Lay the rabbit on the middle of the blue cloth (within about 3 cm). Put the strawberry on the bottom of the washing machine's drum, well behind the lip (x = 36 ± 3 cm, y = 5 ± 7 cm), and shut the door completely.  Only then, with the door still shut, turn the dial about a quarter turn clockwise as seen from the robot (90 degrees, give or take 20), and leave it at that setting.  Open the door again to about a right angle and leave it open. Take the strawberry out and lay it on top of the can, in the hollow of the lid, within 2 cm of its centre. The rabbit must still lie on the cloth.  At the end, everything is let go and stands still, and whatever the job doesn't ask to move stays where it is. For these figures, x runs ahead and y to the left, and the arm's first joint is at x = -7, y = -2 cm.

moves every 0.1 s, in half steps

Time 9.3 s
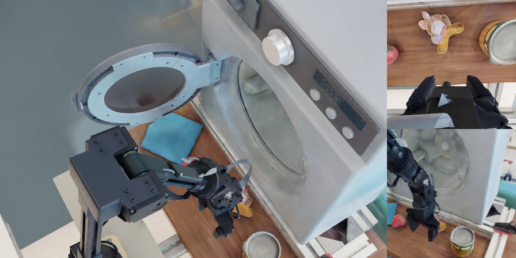C562 R502719319494600499452498588048

R494496529502508492500
R492490556506516482500
R485492591509516473500
R483494606508518467500
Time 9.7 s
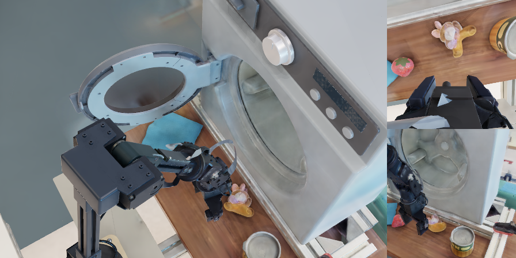C562 R499718331505600500468501595048

R480502613509516469500
R477512612510512470500
R481516587505508478500
R482514567505504485500
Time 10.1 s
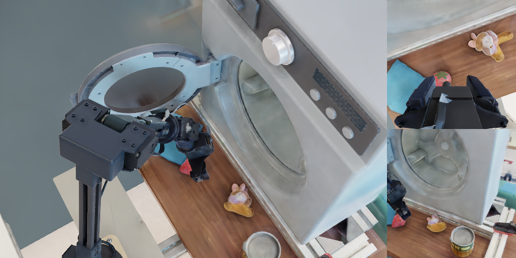C562 R496721350523597503481502598048

R495506534504502491500
R499500510
R506496501
R504496500
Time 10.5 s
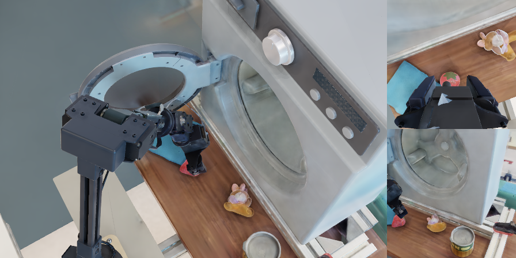C562 R495722352525597504481501598048

R504496500
R504496500
R504496500
hold
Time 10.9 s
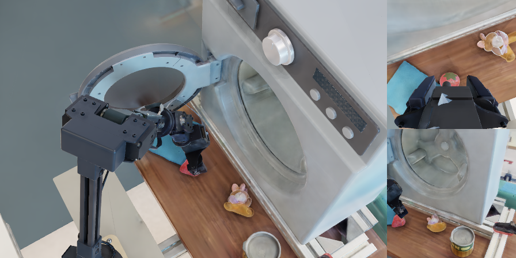C562 R495722352526597504480502598048

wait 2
R497520502
R493534504
R490540504
R489534505
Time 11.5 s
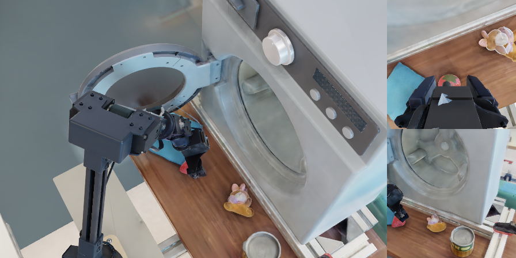C562 R495727352527596503482502598048

R490524504
R492520502
R495518503
R493516504
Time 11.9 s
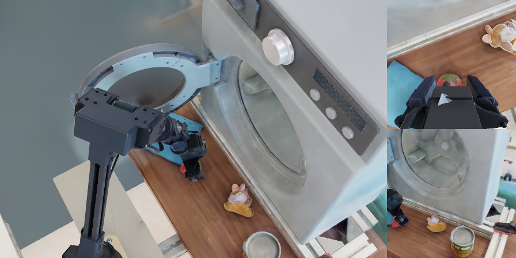C562 R494730352527596503482502598048

R493516504
R493516504
R495516503
R495512503
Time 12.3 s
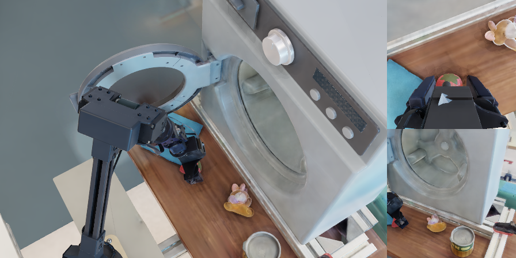C562 R494733352527596503482502598048

R495506503501498502494
R496502505501498502494
R496502505501498502488
R498502504501498502488
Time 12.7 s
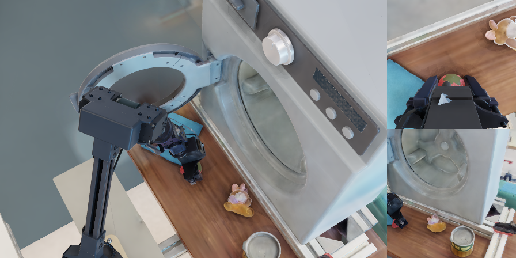C562 R494733352527596503481502598040

R498502504501498502488
R498502504500500500494
R497500502500500500494
R498500501500500500494
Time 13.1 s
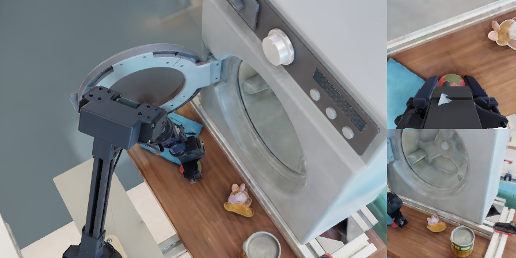C562 R494733352527596503480502598040

R499502498500500500504
hold
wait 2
R506466499502496499500
R511430498502490496500
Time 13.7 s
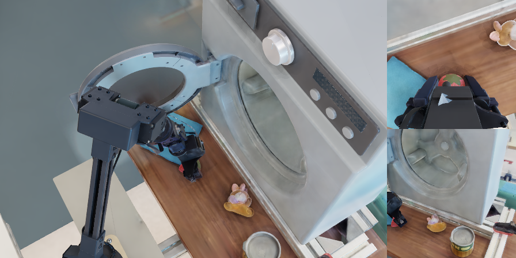C562 R494730354526596506476501597040

R529408494505482490500
R541402487508474486500
R565414479507474484500
R582424478508474483500
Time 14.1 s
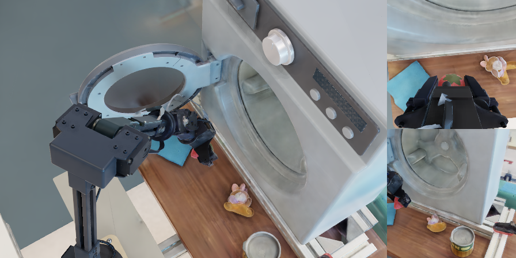C562 R501714353532593517453500588040

R590436482509476485500
R593442487509476485500
R591456498507486489500
R587468508506498494500
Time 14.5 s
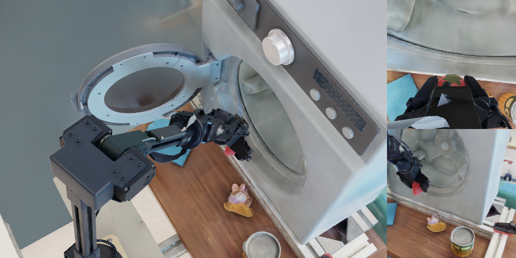C562 R517704353535589527438500579040

R577478511503500498500
R571494513
R565500514498504504500
R555502513496504505500
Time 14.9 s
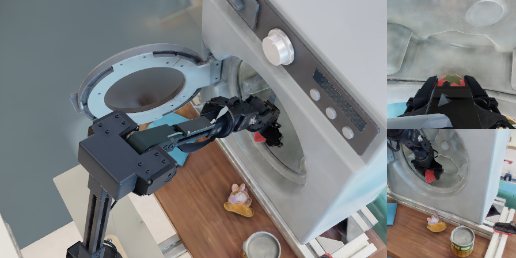C562 R530702358536589529437500578040

R540502508
R533506503
R527512502
R523512500
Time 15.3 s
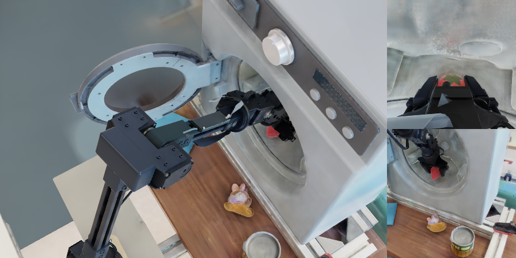C562 R535704361535589528438500578040

R520510497
R514510496
R510512494
R507514493
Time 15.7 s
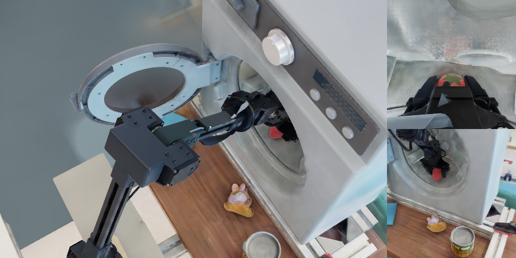C562 R537706362535590528438500578040

R509512495
R510510494
R506510491
R504508491
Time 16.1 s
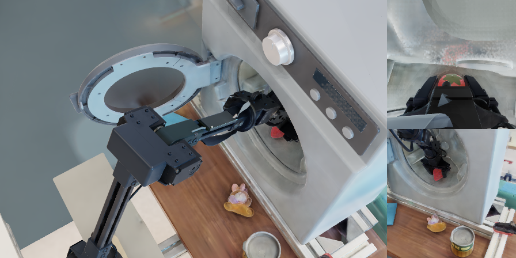C562 R537706362535590528438500578040

R504508491
R504508491
R504508491
R504508491
R503506493
R502504496
R502502496
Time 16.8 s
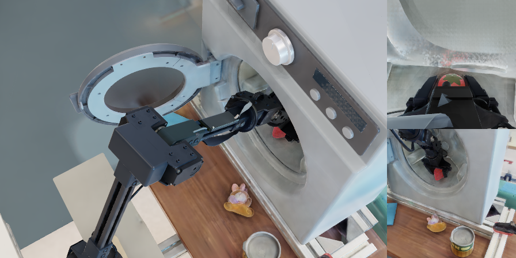C562 R538706362535589528438500579040

hold
R499500498498500501514
R501500497498500501509
R499502498498500501507
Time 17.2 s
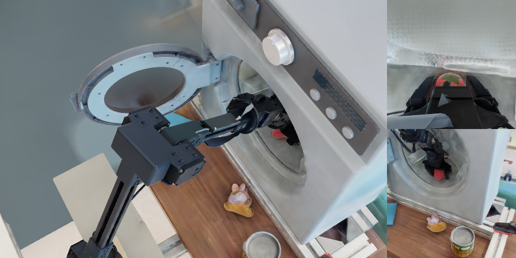C562 R539708361534590527439500579047

R499494503
R499494503
R499494503
R499496503
R498498504
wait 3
R485480488502500496500
R469462477506500494500
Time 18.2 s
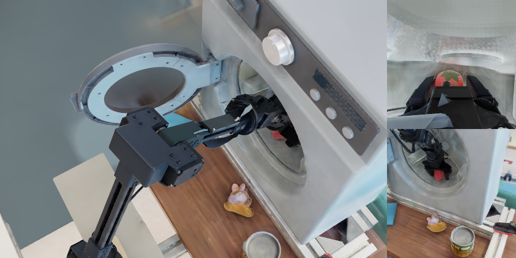C562 R538707360534590526439500579048

R452462464499492494500
R445470461490484495500
R426488449479472496500
R412498441470466497500
